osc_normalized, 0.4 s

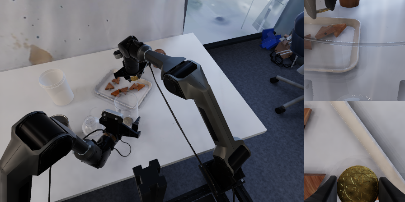R 492 -120 61, 22 -7 -97, 11 -99 9, 38. L 300 -44 53, 71 -61 -34, -65 -76 0, 82. Camera -119 -6 718, 56 -19 -81, -31 -95 0

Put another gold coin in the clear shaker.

[-0.338, 0.102, 0.467, 0.079, -0.098, 0.333, 0.47, 0.000, 0.000, 0.000, 0.000, 0.000, 0.000, -0.44]
